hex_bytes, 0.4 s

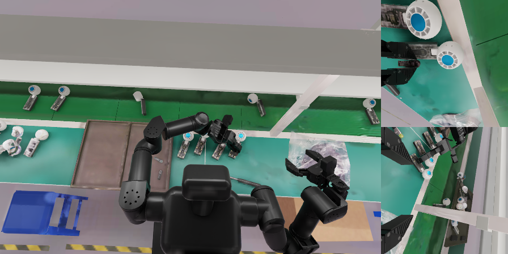R 498 1006 284, -31 59 74, 93 2 38, 108. L 281 1218 367, 53 81 -25, 73 -59 -35, 18. Camera 1276, 1 92 39, 100 -1 0

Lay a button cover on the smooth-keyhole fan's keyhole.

80080080080080080000083B7B07DB800800800F4F
